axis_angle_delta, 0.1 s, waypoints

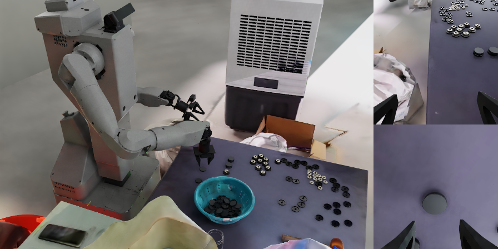R 555 -27 48, 0 1 -100, 86 51 1, 46. L 442 248 142, 92 -1 -38, -2 -100 -2, 89. Camera 977 -1451 1307, -28 78 -56, 94 34 0

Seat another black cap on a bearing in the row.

right position: -0.2 0.2 -0.7; rotation: 0.25 -0.96 -0.14 0.3; gripper: 4.7
left position: 0.0 0.0 0.1; gripper: 8.9
